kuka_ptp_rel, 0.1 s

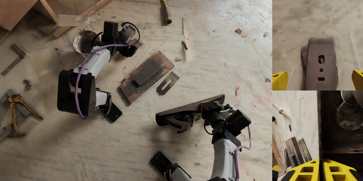R joints 2 87 44 -13 -35 46, 339 -123 79, 43 59 -68, -35 -58 -74, 4. L joints 33 75 38 -14 19 22, 306 365 92, 68 6 -73, 7 -100 -1, 81. Camera 36 35 820, 16 16 -97, 71 -71 0

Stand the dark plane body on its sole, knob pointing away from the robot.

R: PTP_REL {A1 1.49, A2 1.83, A3 4.17, A4 -5.53, A5 2.68, A6 -2.41}
R: GRIP(0.0)
L: GRIP(80.8)
